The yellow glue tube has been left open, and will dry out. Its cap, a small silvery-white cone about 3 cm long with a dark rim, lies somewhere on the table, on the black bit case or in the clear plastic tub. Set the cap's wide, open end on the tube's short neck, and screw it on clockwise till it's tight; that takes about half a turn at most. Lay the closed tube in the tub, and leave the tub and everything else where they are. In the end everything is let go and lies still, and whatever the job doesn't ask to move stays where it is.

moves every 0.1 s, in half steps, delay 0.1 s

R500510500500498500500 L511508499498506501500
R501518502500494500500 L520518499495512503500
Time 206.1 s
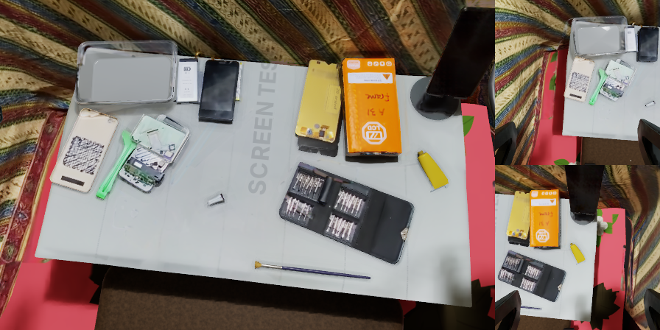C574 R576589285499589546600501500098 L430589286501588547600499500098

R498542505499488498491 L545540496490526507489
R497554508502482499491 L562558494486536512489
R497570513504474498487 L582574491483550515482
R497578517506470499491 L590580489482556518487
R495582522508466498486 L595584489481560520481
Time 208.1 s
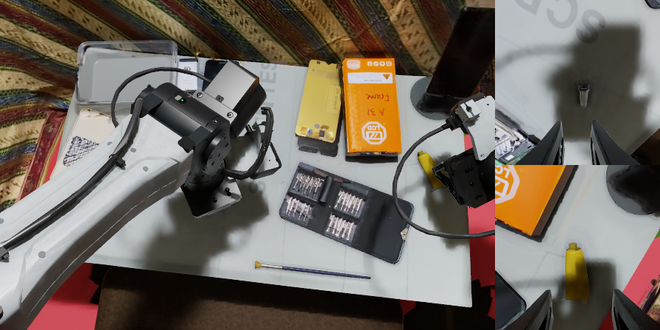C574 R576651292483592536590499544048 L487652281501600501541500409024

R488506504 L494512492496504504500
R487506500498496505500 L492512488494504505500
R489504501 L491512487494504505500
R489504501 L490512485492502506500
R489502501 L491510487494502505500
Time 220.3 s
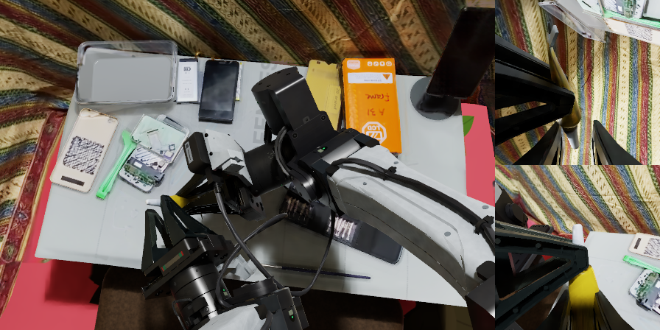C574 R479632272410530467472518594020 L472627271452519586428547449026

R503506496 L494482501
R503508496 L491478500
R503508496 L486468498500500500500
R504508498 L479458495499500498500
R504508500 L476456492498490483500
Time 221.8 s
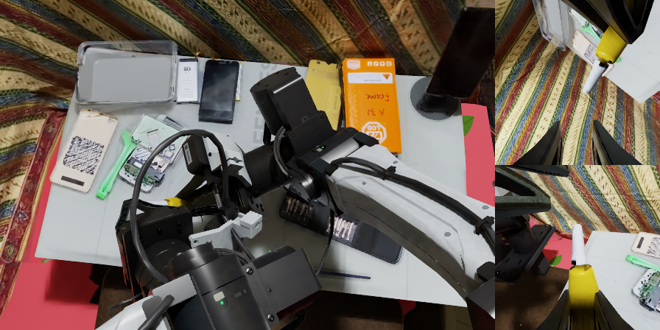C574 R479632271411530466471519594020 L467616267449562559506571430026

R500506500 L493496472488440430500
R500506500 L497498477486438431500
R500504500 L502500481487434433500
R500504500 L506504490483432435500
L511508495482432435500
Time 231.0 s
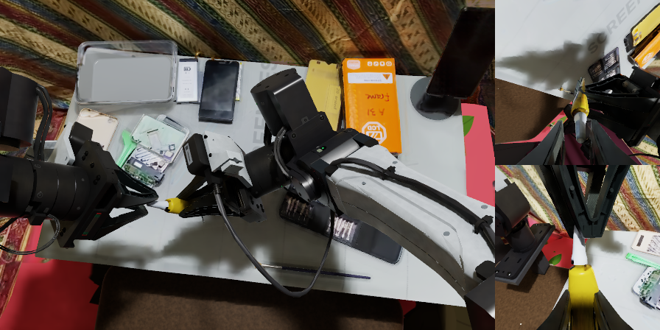C574 R479633271411530467472520594019 L471625272561579506559450564023

L509500496504500494500
L507498496
L505498497
hold
L502500499500502500478
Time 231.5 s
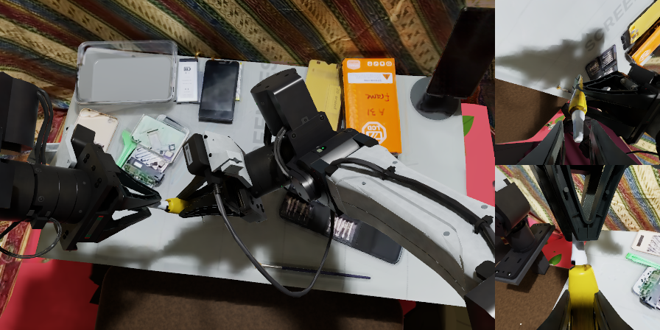C574 R479633271411530467472520594019 L472625271563577506557448563023

L500500500500500500478
L498500501500500500493
L498500501501500502494
L498500501500500500494
hold
L501502502495504509494
L503502501491506518494
L502502504488508521514
L504504503486506522508
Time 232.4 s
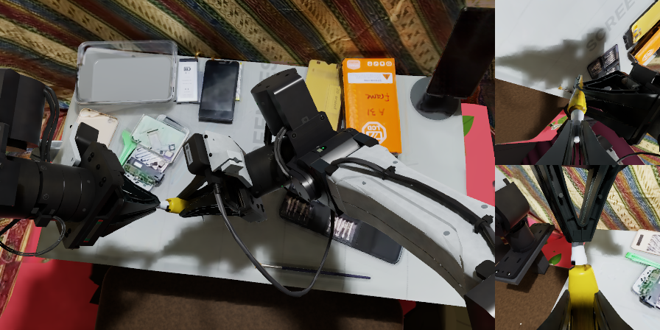C574 R479633271411531467472520594019 L473625272559581504562452562009

L500506500487502515505
L495506498491500513500
L491504500494498510486
L492502502497498508486
L493502504496498506494
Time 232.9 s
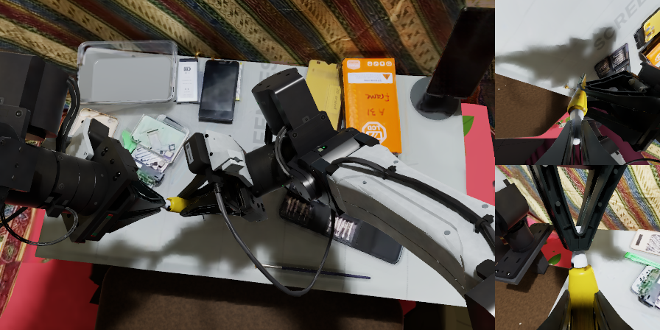C574 R479633271411531467472520594019 L474626271556583499565457562008

L495502503496498506494
L495502503498498505494
L496506502513520505494
L499508503529542504494
L501508502541562502494
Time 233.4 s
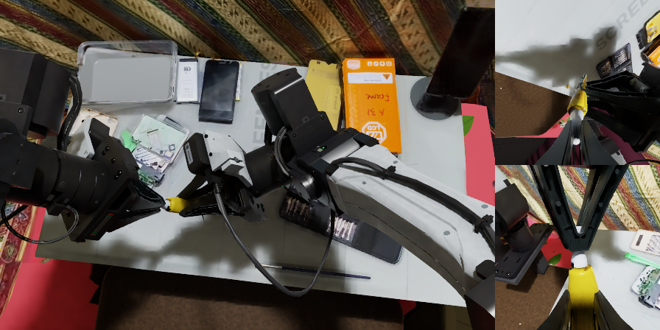C574 R479633271411531467472519594019 L474626271554584498569457558008

L499506503547572501494
L499506503551578499494
L499506503554582500494
L499506503554582500494
L499506503554584500494
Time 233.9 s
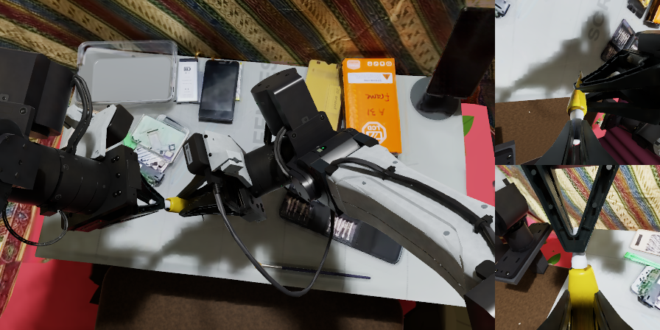C574 R479633271411531467472519594019 L473626271553585498584448511008

L499506503554584500494
L499506503555586499494
L501506502555588499494
L501504502557588499494
L501504502550578498494
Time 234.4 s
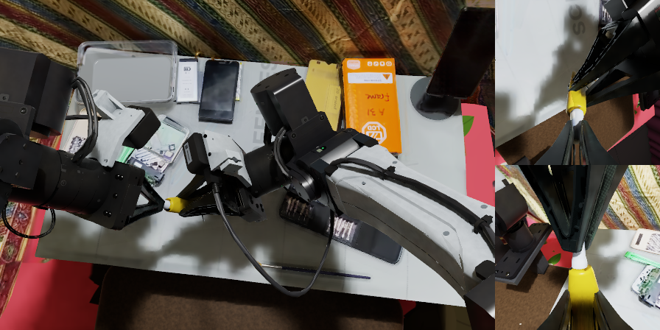C574 R479633271411531467473520594019 L473626271552585498579451464008

L501504502544568498494
L501502502532550497494
L498502501524538499494
L496498502519528497494
L496496502515522499494
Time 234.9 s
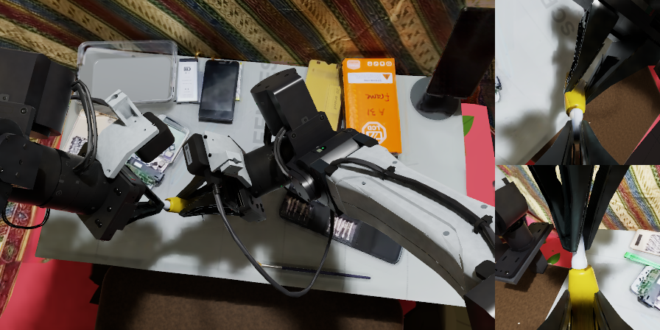C574 R479633271411531467472519594019 L473626270552585498566458438008

L498494501513520498494
L496492502511516499494
L496492502511514499494
L496494502510514497494
L496494502510514497494
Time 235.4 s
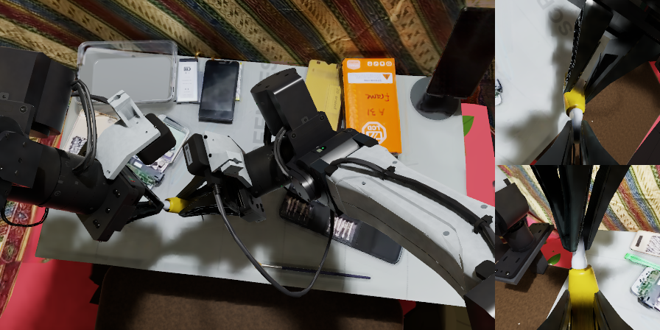C574 R479633271411531467472519594019 L473626270552585497564459435008

L496496502510512497494
L496496502511512499494
L496496502509510500494
L498496501509508500494
L499496503506506499494
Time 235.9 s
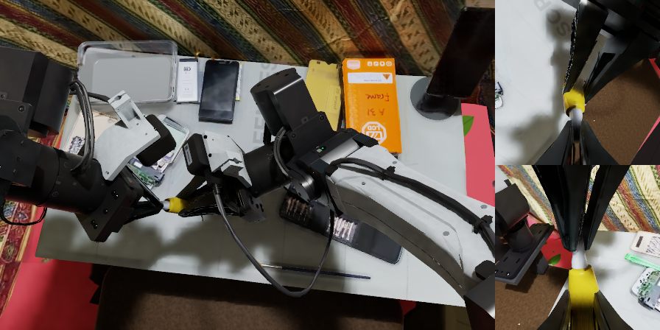C574 R479633271411530467471519594019 L473626270553585497561460431008

L499496503
L499496503
L499498503
L499498503
L499498503
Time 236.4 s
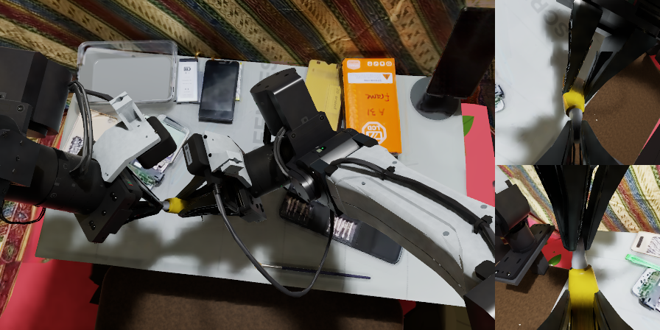C574 R479633271411530467471519594019 L473626270553585497559461429008

L499498503
L499498503500498500524
L500498500500500500524
L498494501500498500517
R499500507 L500492496
R497500508505502502490 L493482490494498496500
R497500508505502502490 L486474485494498496500
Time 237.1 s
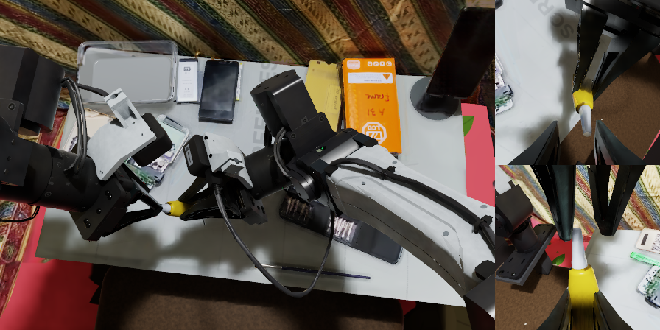C574 R479633270411530465471522593019 L471624272551586501559465428030

R493502517506504499490 L474474466491500495500
R490504525506506495490 L469480446489500496500
R477508554506514486490 L463494420489502496500
R465510582507520479490 L461504403487504495500
R451516613509530469490 L464518395484504495500
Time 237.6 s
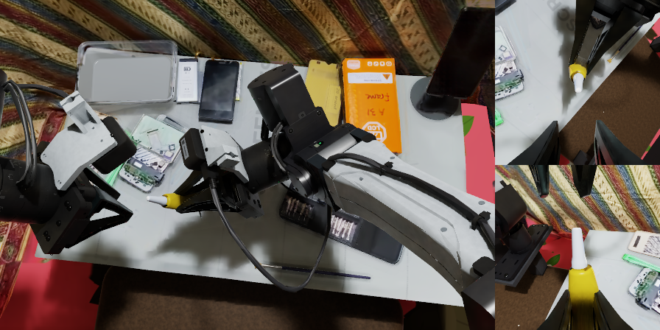C574 R476632276411533470475519595019 L462619266551586506561469428030

R446526631507536461490 L469522397481506494500
R444532639507540456490 L482520418483506493500
R445538641507544454490 L492516435483508493500
R449542637507546454490 L504514454485506492500
R453542635507548454490 L510512466485504492500
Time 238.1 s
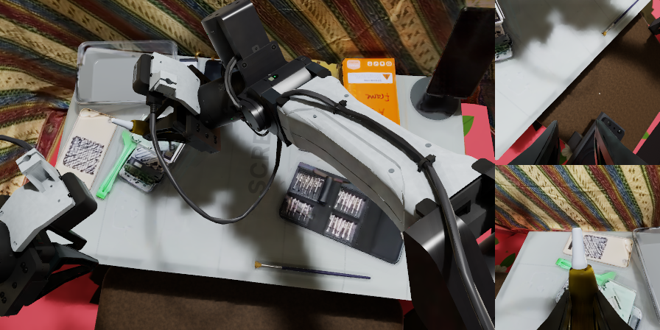C574 R463633303415552492499513599019 L455620254550587504561468427030

R458542628506546457490 L514510473485502492500
R462540621506546462490 L514510478485500492500
R473540604505542464490 L514510480485500492500
R480540590504538467490 L514510480485498492500
R491548567502532472490 L513508485487498491500
